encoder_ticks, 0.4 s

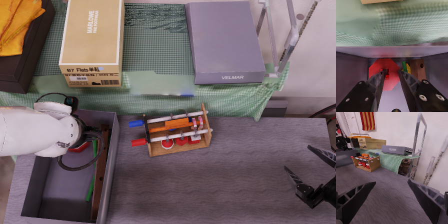R joints -86 12 22 -107 70 -47 14, 321 -323 -3, 75 58 -31, 61 -79 0, 88. L joints -39 -49 74 -116 -145 7 28, 406 237 -43, 35 -1 -94, -8 -100 -2, 33. Camera 24 3 876, 44 0 -90, 1 -100 0
1075,2189,2295,827,2843,1509,2207,88,1609,1487,2891,724,398,2130,2363,33

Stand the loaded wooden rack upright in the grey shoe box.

1075,2189,2295,827,2843,1509,2207,88,1501,1504,2903,681,360,2195,2384,32
